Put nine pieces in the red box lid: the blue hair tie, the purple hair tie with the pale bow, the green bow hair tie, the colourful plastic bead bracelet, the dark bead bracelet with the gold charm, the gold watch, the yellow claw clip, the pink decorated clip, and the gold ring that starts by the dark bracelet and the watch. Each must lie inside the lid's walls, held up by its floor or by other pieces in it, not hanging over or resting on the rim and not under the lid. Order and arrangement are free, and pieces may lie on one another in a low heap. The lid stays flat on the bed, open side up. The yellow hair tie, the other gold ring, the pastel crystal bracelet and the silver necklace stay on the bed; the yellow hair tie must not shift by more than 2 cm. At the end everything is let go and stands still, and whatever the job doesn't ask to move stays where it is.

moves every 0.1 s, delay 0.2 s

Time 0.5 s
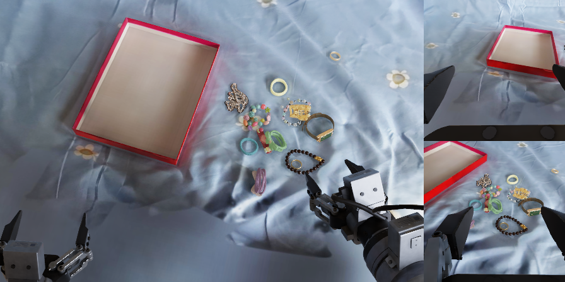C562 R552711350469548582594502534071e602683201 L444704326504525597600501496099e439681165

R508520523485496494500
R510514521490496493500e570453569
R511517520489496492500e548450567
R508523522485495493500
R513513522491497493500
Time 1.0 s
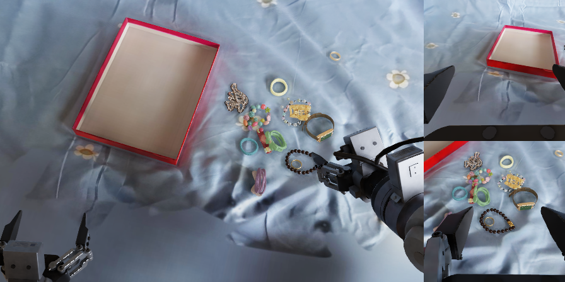C562 R555718360469566569592502540071e628671233 L444704326504525597600501496099e439681165

R513515521490498493500e514457554
R508520518487496494500e509449561
R517514525490497493500
R514514519491498494500
R509513513492498495500e495468536
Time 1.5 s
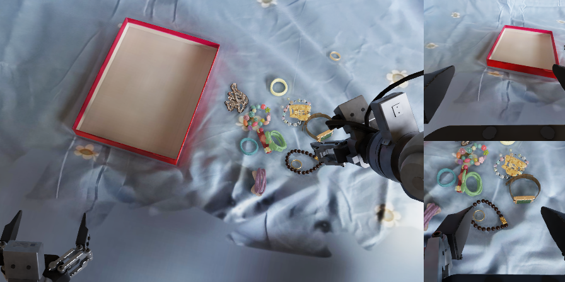C562 R559726371473582550589501546071e637647265 L444704326504525597600501496099e439681165

R508508512494498496500
R507507509495499497500
R505505506497500498500
R504504505498500498500
R503505504497499499500
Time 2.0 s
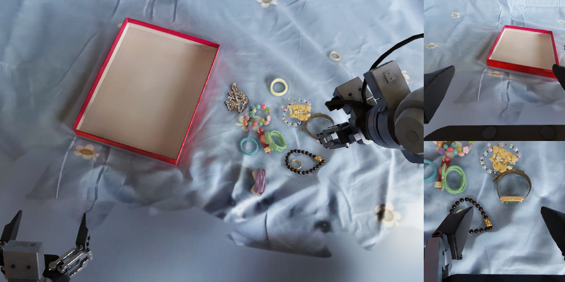C562 R561730375476588541588501548071e635635279 L444704326504525597600501496099e439681165

R503504506497499499500
R505505507497500498500
R503504506497499498500e493485516
R502502503e495489510
R503500503
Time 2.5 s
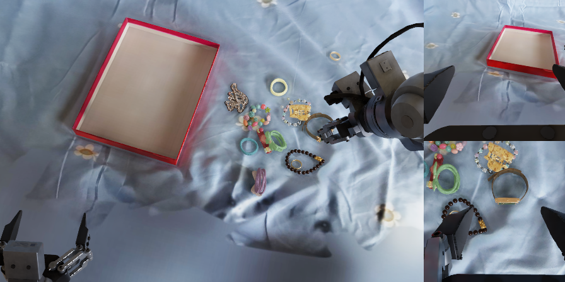C562 R562732378478591536587502549071e633631285 L444704326504525597600501496099e439681165

hold
hold
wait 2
R499511507
R498523513
R499531514499500500500
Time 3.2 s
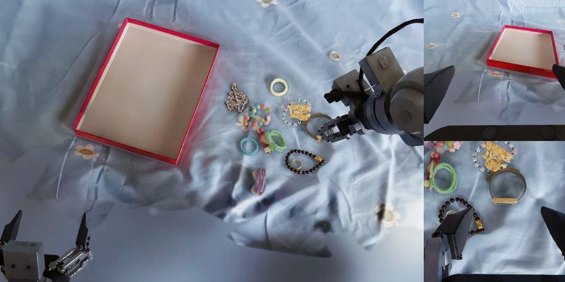C562 R562733380478591535587502550071e630629289 L444704326504525597600501496099e439681165

R500532514e482503520
R500528512e482500519
R500524510499500499500
R501516506
R502510504
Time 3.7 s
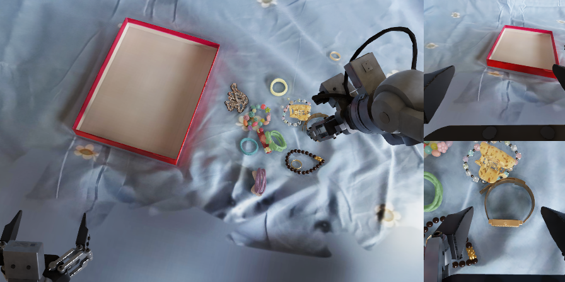C562 R559747386477591534586503550071e623631296 L444704326504525597600501496099e439681165

R502506501
R500504500e495491507
R500503500500500500460e496490506
R502501500501500499460
R502501500500500500460
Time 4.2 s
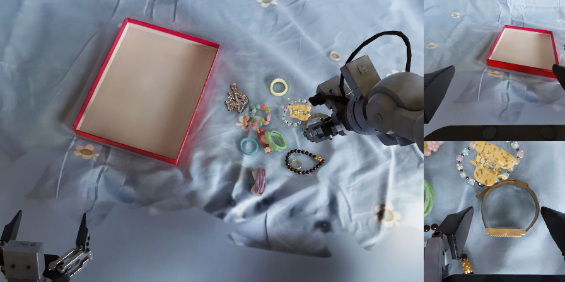C562 R559750387477591534587503550060e620631299 L444704326504525597600501496099e439681165

R501501499500500500460
R501501499500500500460
R501501499500500500460
R505489494
R510478489
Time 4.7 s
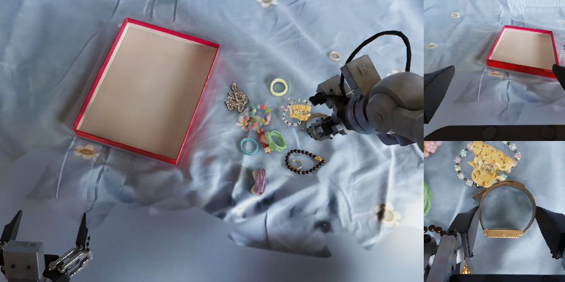C562 R559750387477591534587503550056e621629298 L444704326504525597600501496099e439681165

R504468494
R494464498
R484463503e501477503
R482464507e496475508
R488479505
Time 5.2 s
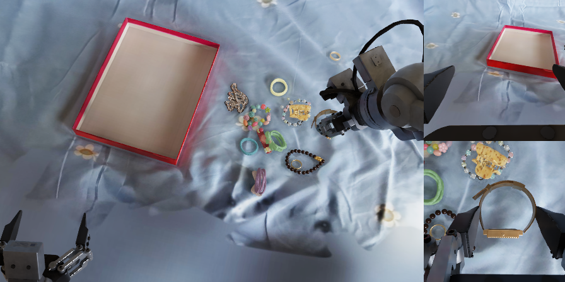C562 R561737384477591534587504549056e625624295 L444704326504525597600501496099e439681165

R495493502
hold
hold
hold
hold
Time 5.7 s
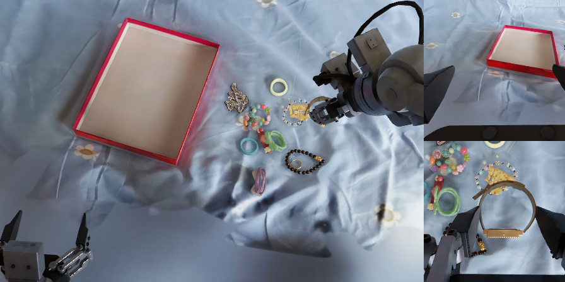C562 R558731386477591534587503550056e623619298 L444704326504525597600501496099e439681165

R485500503
R470500506502500501490
R461499507503500502490
R463500507503500502490e481498517
R462500507503500501490e478497518
R466500508503500500490
R466500509503500501490
